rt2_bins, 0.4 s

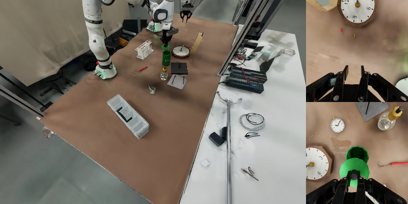R 400 -73 193, 0 0 -100, -45 -89 0, 21. L 404 420 230, 0 -1 -100, -93 -36 0, 38. Camera 852 -1125 857, -29 49 -82, 88 48 -2

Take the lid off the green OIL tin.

0 77 169 97 129 128 155 254 128 128 128 128 128 128 145
